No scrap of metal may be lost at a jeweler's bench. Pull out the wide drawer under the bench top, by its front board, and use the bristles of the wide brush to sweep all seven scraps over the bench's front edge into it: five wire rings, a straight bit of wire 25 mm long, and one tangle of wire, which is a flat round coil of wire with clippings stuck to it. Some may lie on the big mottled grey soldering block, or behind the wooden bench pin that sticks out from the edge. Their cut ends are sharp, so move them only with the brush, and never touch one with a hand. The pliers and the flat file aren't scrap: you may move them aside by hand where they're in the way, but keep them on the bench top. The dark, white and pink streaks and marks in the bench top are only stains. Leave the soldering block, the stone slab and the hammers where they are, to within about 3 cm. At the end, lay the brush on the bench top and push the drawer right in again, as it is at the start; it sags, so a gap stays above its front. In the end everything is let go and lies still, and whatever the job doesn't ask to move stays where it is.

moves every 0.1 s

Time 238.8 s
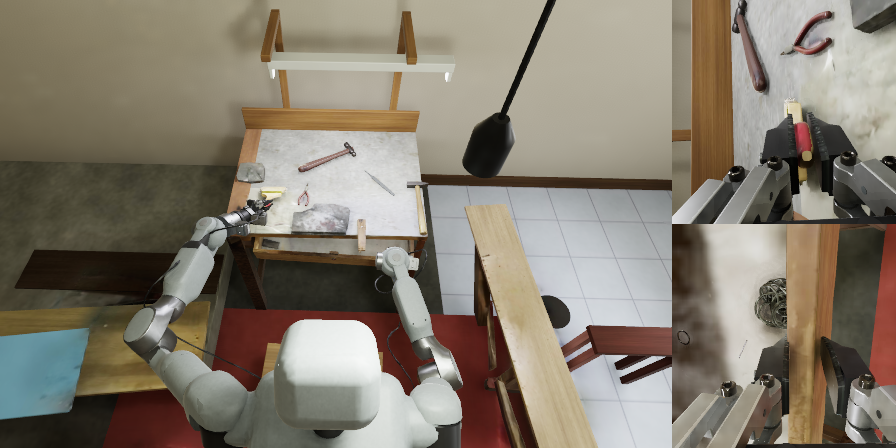C556 R552847444504587549494549413023e571797319 L441799477549543576500587450010e382757332

R502501520e505488518 L499523494
R502501514 L500524492499500500506
R502501510 L501524492
R501501506 L500524492499501501504
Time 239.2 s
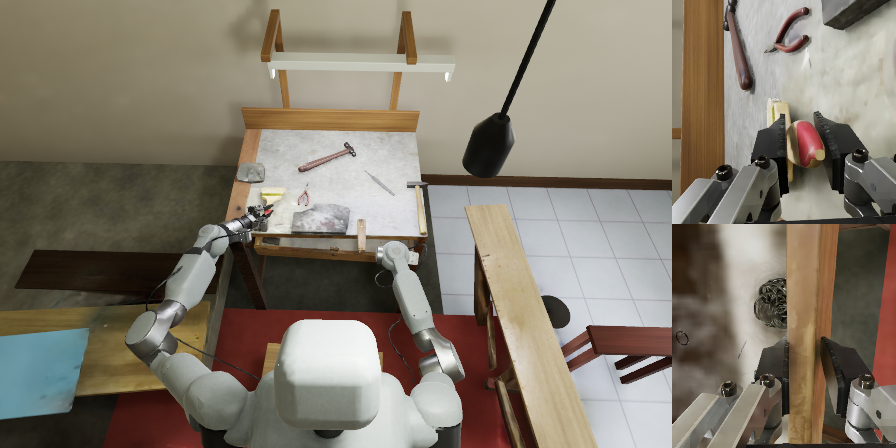C556 R552848447503587548494549413022e573794323 L441806475549543576501587451019e382760330

R501501506 L500525492499501501506
R501501505501500499526e509495504 L500522486499500501509
R501501504501500499526e511494503 L500518479499500500506
R502496501501500499523 L501512471
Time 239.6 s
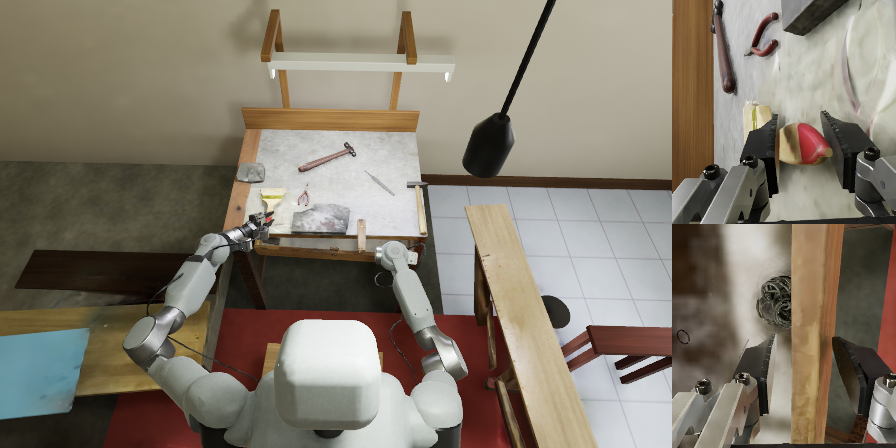C556 R551848448504587549495549413043e575793324 L441812470549543576501587450027e380761326

R503492496501500499508 L501507468
R501485490 L503499462499501501505
R500480484 L503494457499501500505
R499474482 L504483451500501500516e477488460
